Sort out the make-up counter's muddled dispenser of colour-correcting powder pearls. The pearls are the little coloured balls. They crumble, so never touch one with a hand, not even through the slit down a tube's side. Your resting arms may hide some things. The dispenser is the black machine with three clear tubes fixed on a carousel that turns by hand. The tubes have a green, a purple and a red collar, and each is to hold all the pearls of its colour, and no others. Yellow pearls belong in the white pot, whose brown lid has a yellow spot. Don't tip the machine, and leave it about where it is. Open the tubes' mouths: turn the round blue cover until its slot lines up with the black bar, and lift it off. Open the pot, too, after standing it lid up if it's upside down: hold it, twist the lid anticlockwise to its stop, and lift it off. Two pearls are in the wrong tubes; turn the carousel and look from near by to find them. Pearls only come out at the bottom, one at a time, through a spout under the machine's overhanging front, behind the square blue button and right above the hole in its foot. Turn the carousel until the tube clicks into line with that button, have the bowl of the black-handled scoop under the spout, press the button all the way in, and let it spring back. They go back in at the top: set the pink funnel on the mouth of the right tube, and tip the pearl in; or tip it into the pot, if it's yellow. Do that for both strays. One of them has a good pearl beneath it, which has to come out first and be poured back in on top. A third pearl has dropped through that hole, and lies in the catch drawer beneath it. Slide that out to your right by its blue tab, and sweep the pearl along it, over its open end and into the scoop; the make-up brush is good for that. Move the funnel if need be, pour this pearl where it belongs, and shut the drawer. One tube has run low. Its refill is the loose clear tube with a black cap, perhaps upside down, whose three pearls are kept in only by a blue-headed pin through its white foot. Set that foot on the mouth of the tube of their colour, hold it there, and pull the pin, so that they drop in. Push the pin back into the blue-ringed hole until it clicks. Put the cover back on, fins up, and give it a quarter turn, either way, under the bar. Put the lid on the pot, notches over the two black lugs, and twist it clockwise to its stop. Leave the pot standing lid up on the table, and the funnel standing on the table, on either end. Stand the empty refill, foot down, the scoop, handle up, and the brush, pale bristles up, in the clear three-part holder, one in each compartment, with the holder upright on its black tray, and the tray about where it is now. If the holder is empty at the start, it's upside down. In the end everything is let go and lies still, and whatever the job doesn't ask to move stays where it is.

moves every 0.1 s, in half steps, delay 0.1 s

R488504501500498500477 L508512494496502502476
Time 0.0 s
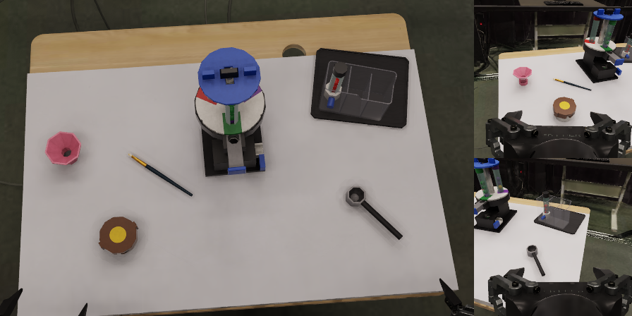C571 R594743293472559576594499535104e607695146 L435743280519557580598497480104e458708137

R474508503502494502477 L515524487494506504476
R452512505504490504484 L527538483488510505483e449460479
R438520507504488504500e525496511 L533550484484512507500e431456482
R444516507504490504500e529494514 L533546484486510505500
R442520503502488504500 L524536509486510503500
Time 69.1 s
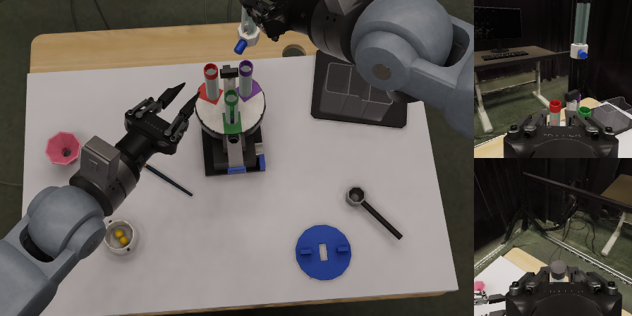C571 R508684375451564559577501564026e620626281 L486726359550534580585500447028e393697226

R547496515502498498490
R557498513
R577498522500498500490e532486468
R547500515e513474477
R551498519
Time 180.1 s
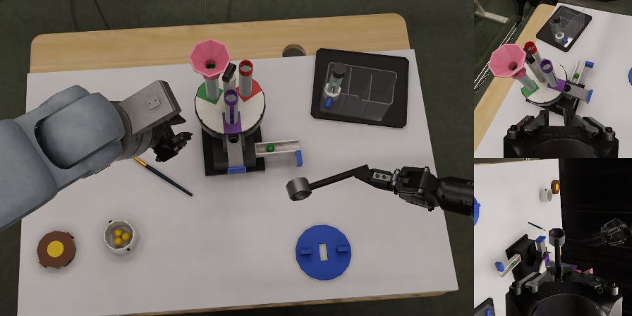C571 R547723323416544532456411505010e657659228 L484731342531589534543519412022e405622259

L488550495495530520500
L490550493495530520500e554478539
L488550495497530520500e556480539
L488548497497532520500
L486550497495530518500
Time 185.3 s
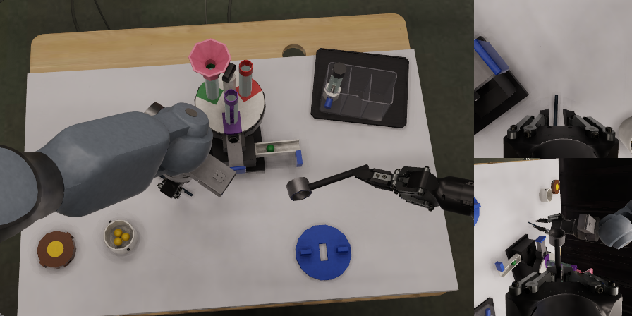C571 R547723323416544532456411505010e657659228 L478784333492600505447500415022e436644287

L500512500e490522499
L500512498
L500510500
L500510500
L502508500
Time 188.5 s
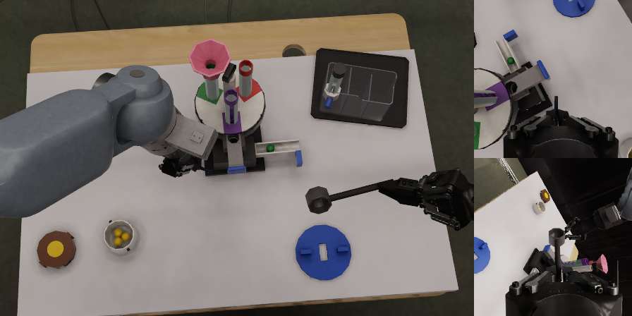C571 R555716316419552528465420548010e658651220 L488761336522597503462512408005e418641277

R529500558482510501492 L524454507499490478496e465514478
R529510560480512501492 L530450508499490476496e465518476
R527520561472514505492 L538444504496488470496
R520514545482510503492 L526460505497492480496
R518524541482510501492 L522460507497490482496
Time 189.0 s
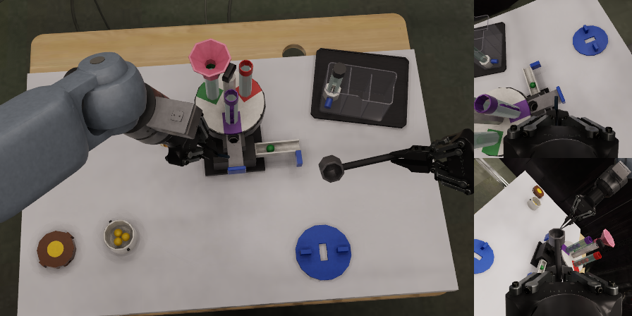C571 R561719329420555524472431567010e656660230 L496749338543590504474517405005e410644271

R514542543474514503492 L534446506497488472496
R510534535482510503492e488540529 L522458507499492480496e475518481
R507542524482508503492e487542525 L524464503497492482496e481522483
R503556526476512503492 L534450506497488474496
R501554520478510503492 L524456507499490478496
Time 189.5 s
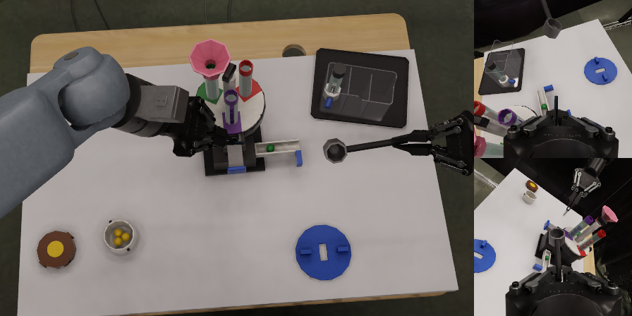C571 R563729338421558520480445581010e653669239 L503737340560580507487519403005e405648268

R501554518480510503492 L524460503499492480496
R501566520476512503492 L532452504497490476496
R499562514476510503492 L526456503497490478496
R501560518478510503492 L528456503499492478496
R501566522476510503492 L530450504497490476496
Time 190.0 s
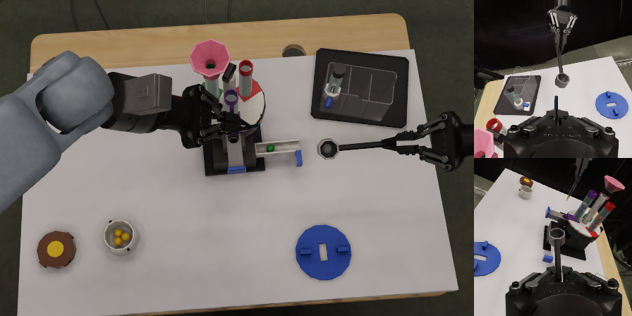C571 R563743343421559516490462592010e648677247 L510726342574566512500518402005e401651263

R499562518478510503492e470544528 L526456503497490480496e487528485
R501560520478512501492e469544526 L526458503499492478496e489532485
R501566520476512503492 L530456504497490474496
R499558518478510503492 L524462505497490478496
R503562518478510503492 L512502507499492478496
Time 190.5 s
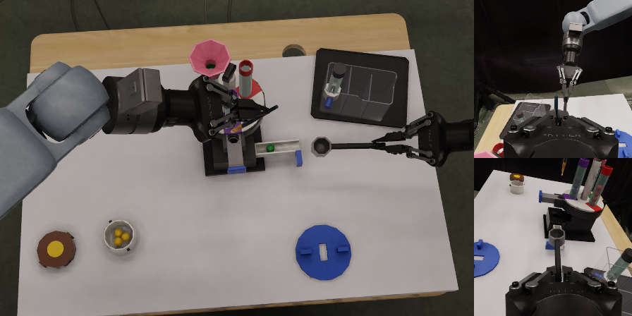C571 R563759347421560511499482598010e640687255 L517714344585549519514514402005e398658260

R501564522476510503492 L501540510497490476496
R499558518480510501492 L491556510495488480496
R497546514488508501492 L491554516497488478496e503566488
R494542508492504502492 L493554518495488474496e509572490
R490532501 L493552512495490480496
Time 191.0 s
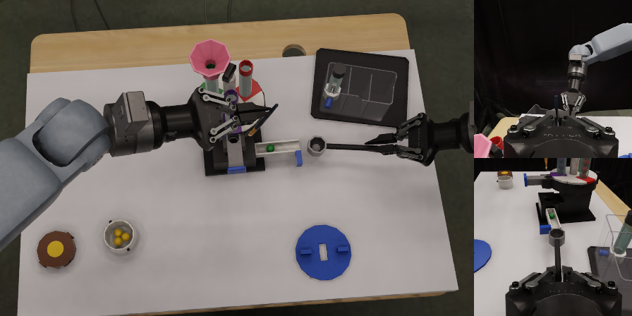C571 R562773351420560507507497600010e632694262 L518723347592530527525509404005e398669258

R492520500 L495538512497492484496
R492514500 L497528514499492486496
R488514497 L497532510499494488496
R488512497 L498522508499494488496
R490510497 L498518508498496492496
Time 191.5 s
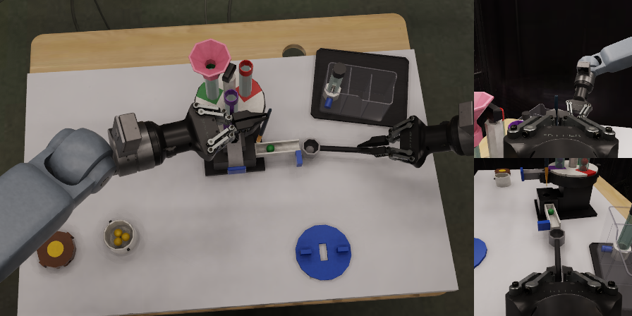C571 R560777352420560507507498600010e628696264 L517732349593517532532502405005e401680257

R492508498 L498512506500496494496
R492506498 L500508506500498494496
R490504497 L500510504498498494496
R488502497 L500508506500498494496
R484502497 L498508504500498494496
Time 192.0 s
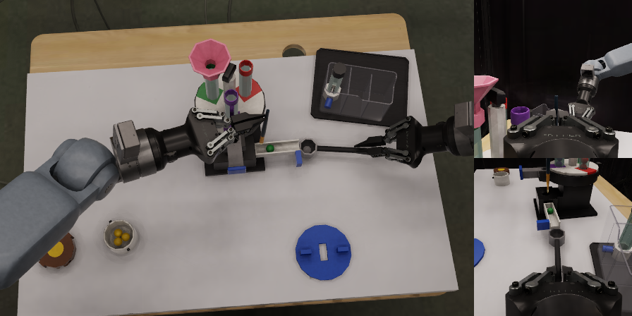C571 R559778352420560507508498600010e628697265 L517736351593512535535500406005e403684257

R484502497 L500508504e504520494
R488502495 L500504502e502514494
R492500496
R494500496
R496502498
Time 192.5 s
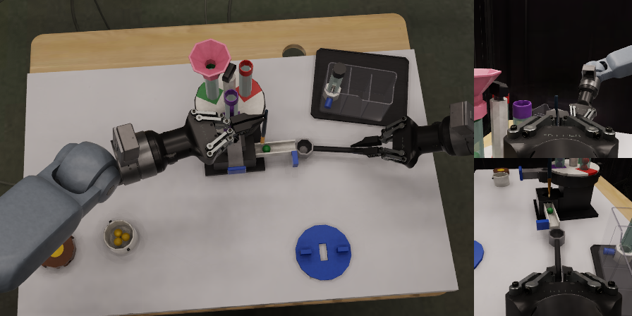C571 R557778352420560507508498600010e627697265 L516738351593510536536499407005e404687257

R496502498
R496502498
R496500496
R496500496
R496500498
R496502498
R498502498
R498502498
R496500496
R496500496
R496500498
hold
hold
R498502498
R498502498
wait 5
L500510500
L498520500
L498534500
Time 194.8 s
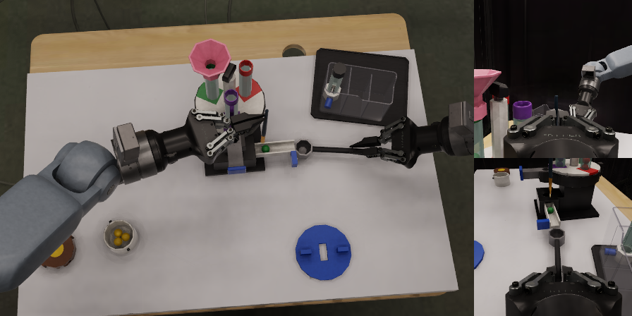C571 R557779352420560507507498600010e627697265 L517738351593510535536499407005e404688257

L496540500
L504532500
L510522501
L518510501e510518499
L520508501e508518496
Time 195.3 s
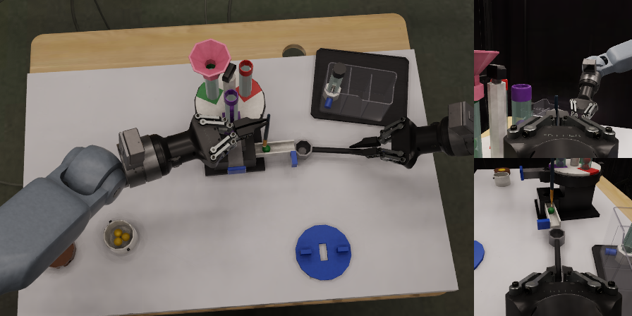C571 R557779352420560507507498600010e627697265 L518743352593509535536500407005e407691258

L520510499
L520510499
L520510499
L522506499
L522506499
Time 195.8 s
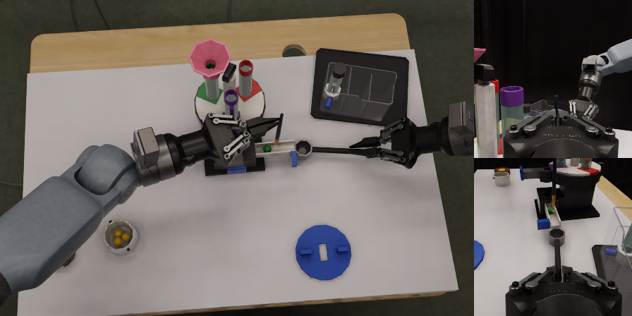C571 R557779352420560507507498600010e627697265 L524744352593510535536499407005e410693259

L522504499
L522504499
L522504501
L524504501
L522504501
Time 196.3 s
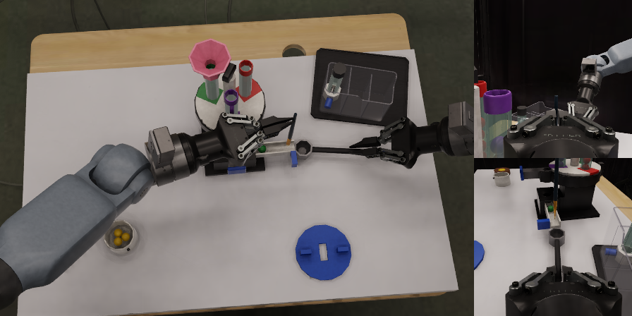C571 R557779352420560507507498600010e627697265 L529744353593510535536499407005e412695261

L518502501e508514498
L516502503e508514498
L510502501
L502504500
L498496500
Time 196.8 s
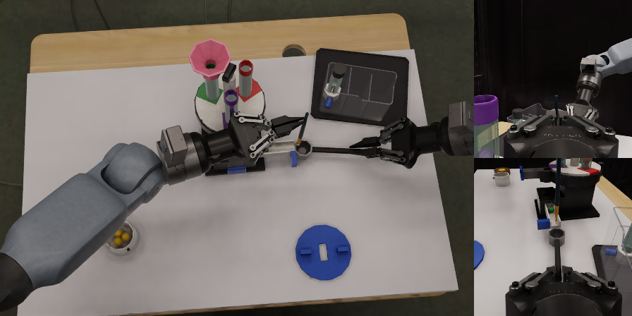C571 R557779352420560507507498600010e627697265 L534744353593510535535499406005e414696262

L498488500
L498470500
L498454502
L500460502
L502472500
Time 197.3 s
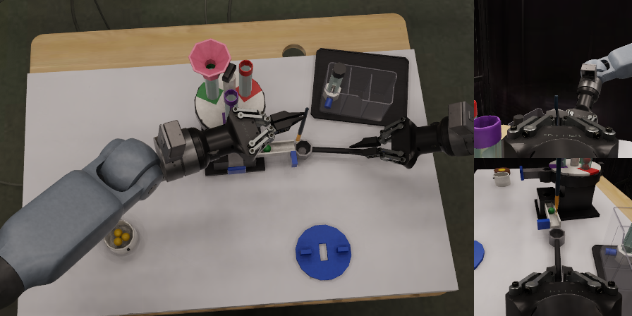C571 R557779352420560507507498600010e627697265 L533738353593510535536499407005e412694261

L500490498
L498496500
hold
hold
hold
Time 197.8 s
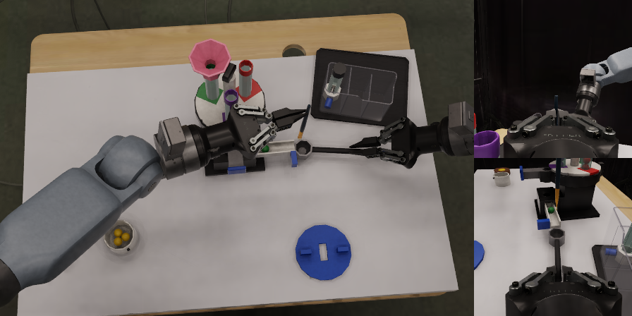C571 R557779352420560507507498600010e627697265 L533736353593510535535499406005e411693261

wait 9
L492502500
L482504497
L466508496
L458510494
L452512497
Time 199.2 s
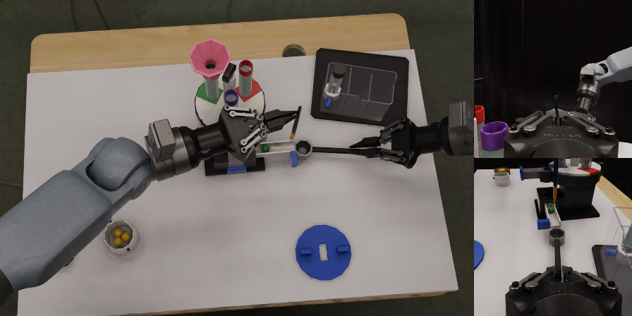C571 R557779352420560507507498600010e627697265 L529737352593510535535499406005e409693259

L456512498
L470508500e491508483
L478506499e493510484
L478506497
L476508499
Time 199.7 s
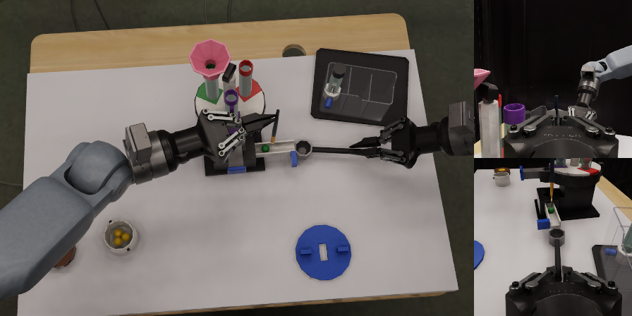C571 R557779352420560507507498600010e627697265 L520738351593510535535499407005e406693256

L480506501
L486504501
L490504501
L490504499
L488504499
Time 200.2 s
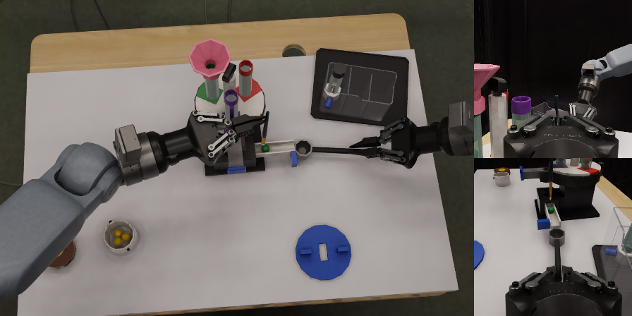C571 R557779352420560507507498600010e627697265 L517739351593510535536499407005e405693254

L486506499
L488504499
L492502502
hold
hold
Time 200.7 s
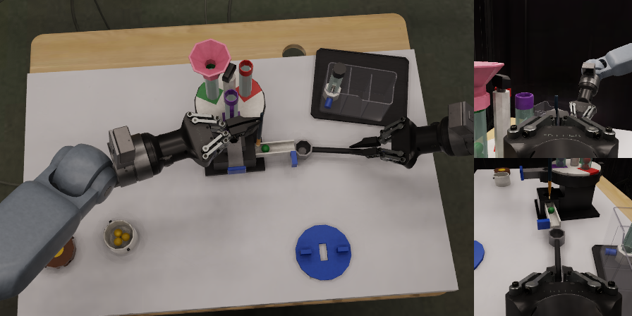C571 R557779352420560507507498600010e627697265 L515740351593510535536499407005e404693254

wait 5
L502508500
L502514500
L502520498
L500520498
L500518498
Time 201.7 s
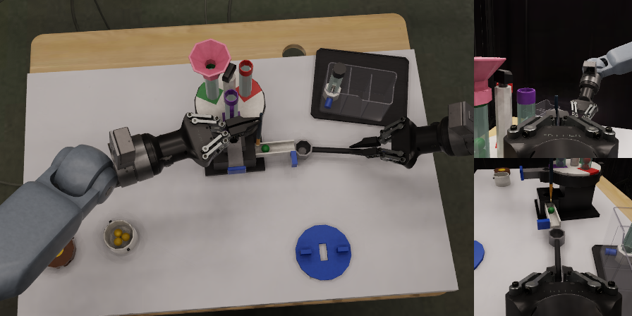C571 R557779352420560507507498600010e627697265 L514742351593509536536499407005e405694254

L500514498
L502514498
L502516498
L502516496
L500512498
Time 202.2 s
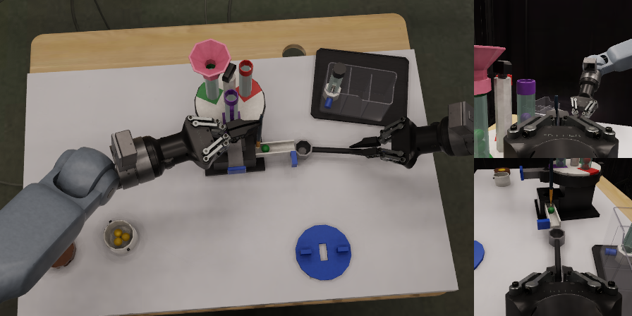C571 R557779352420560507507498600010e627697265 L514745351593509536536499407005e406695254

L500506498
L500504498
L502502498
hold
L502502498
L502502498
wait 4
L508500500
L514500501
L520500499
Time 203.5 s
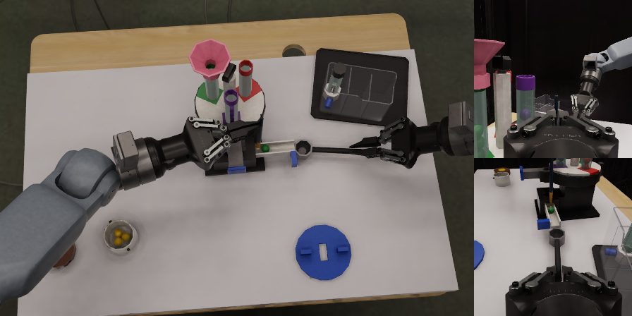C571 R557779352420560507507498600010e627697265 L515746351593510536536499407005e407696255

L522500501
L524498501
L524498501
L522498501
L522498501
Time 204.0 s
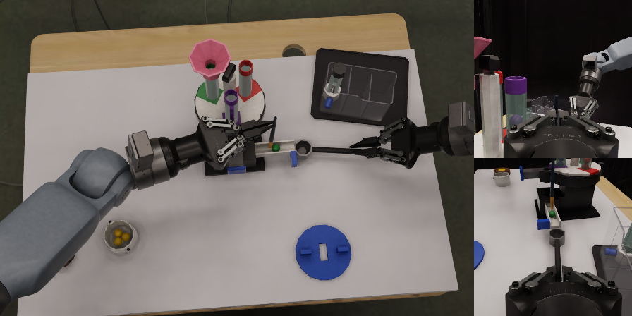C571 R557779352420560507507498600010e627697265 L521746352593510536536499407005e409697256

L522498503
L522498503
L522498503e510512501
L520498503e510514499
L512498503
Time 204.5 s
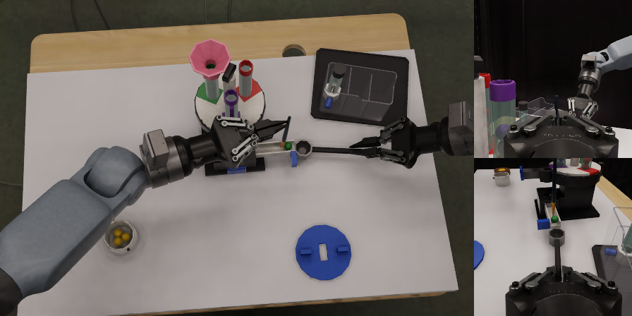C571 R557779352420560507507498600010e627697265 L527746352593510535536499407005e412698258

L510498501
L512500503
L514498501
L508498500
L506500502
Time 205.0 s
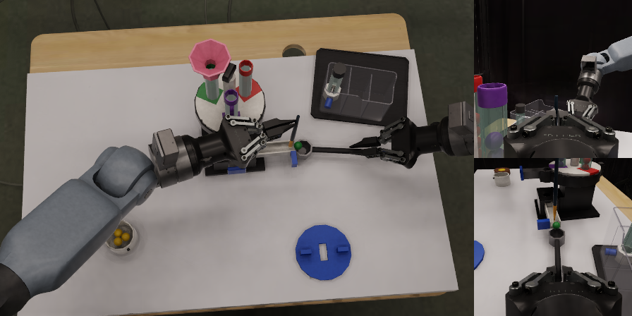C571 R557779352420560507507498600010e627697265 L530746352593510535536499407005e414700258

L512500503
L512500503
L504500502
hold
hold
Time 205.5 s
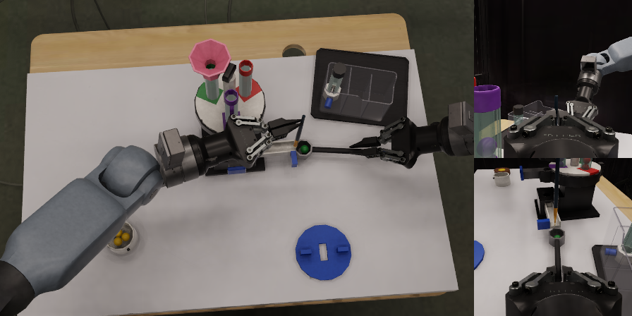C571 R557779352420560507507498600010e627697265 L532746352593510535536499407005e415700259

hold
hold
hold
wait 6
R510498501 L498490500
R518496501 L500480500
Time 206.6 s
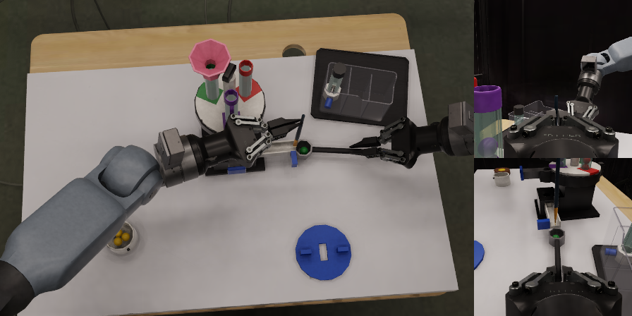C571 R557779352420560506507498600010e627697265 L532746353593510535536499407005e414700259

R522476503 L500460496
R520456505 L502446492
R510444507 L494458468
R500442504 L487480439
R498452502 L487496435e464506452
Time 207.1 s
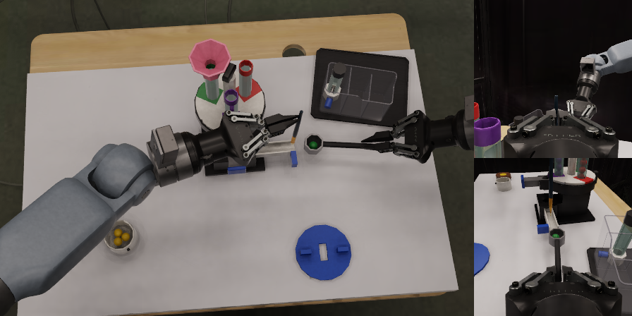C571 R561771352420560507507499600010e631694263 L530737349593510536537500407005e408696256

R494448502504500500492 L485498435e467506448
R492440502506502498492 L477492435
R490438503508502500492 L475498441
R486436503508500500492 L469496446
R486434503508500500492 L457498450
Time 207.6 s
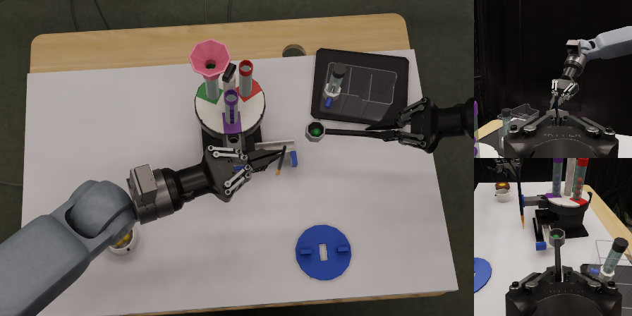C571 R560757353421560510509495599010e637688260 L523737334593510536536499407005e399694244

R488436505508500500492 L454500460
R490440503508502500492 L454498466
R488436503508502500492 L446498467e476490453
R488436503508500500492 L441502473e479490451
R486432505508500500492e509494490 L445504489
